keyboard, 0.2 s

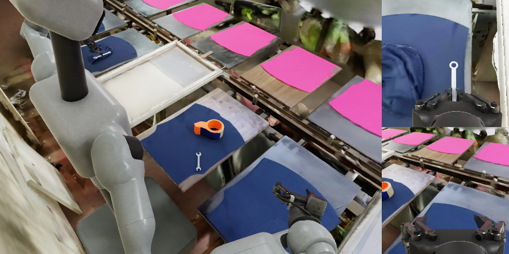R 345 749 398, 25 58 78, 95 2 -32, 89. L -575 905 1422, 35 89 31, 69 -2 -72, 9. Camera 997, 0 75 66, 100 -1 0

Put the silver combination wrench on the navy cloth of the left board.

L> a26 f32 w15 q5 x9
